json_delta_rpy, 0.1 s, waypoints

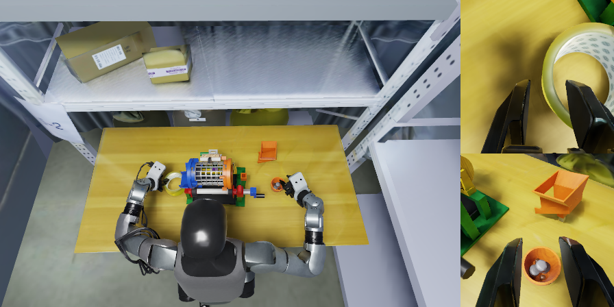R 297 -275 171, 77 43 -48, 51 -86 5, 29. L 342 228 58, 53 -34 -78, -53 -85 0, 30. Camera -82 -38 1116, 46 -2 -89, 0 -100 2

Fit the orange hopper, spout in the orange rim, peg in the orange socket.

{"right": {"position": {"x": 25.2, "y": 12.1, "z": -15.8}, "rotation": {"roll": -5.6, "pitch": -2.9, "yaw": 5.5}, "grip": 0.34}, "left": {"position": {"x": -15.9, "y": 17.3, "z": 36.0}, "rotation": {"roll": -2.0, "pitch": -2.7, "yaw": -6.4}, "grip": 0.85}}
